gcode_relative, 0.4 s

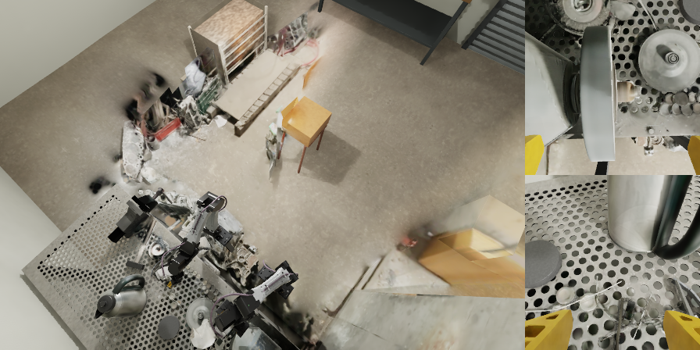R 350 -214 184, 81 -18 -55, -24 -97 -3, 58. L 273 170 312, 47 -2 -88, -3 -100 0, 94. Camera 78 199 1639, -31 -25 -92, -63 78 0

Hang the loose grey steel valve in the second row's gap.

T1 G91 G1 X-22.7 Y15.7 Z-37.4 A-0.2 B-1.2 C-3.3 S47.1
